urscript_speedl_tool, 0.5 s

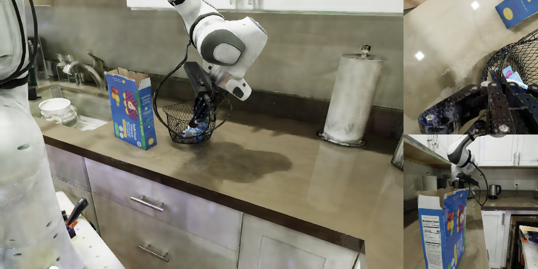R -23 342 761, -48 86 18, -32 -37 87, 4. Camera 452, 1 45 89, 100 -1 0

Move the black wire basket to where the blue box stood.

speedl(in_tool([0.050, -0.172, -0.024, 0.00, 0.00, 0.01]), a=5)
rq_move(255)
